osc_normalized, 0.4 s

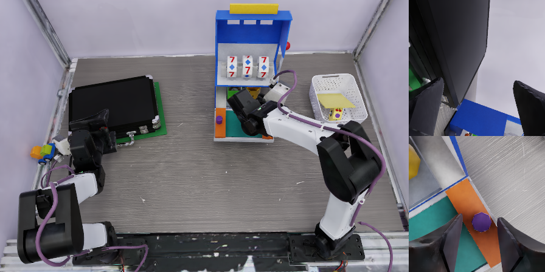R 377 -173 103, 65 -47 -60, -59 -81 -1, 42. L 365 333 122, 91 18 -37, 36 7 93, 84. Camera -168 15 970, 49 1 -87, -1 -100 -2

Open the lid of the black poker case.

[-0.013, -0.012, 0.077, -0.018, 0.020, 0.010, 0.06, 0.000, 0.000, 0.000, 0.000, 0.000, 0.000, -0.93]
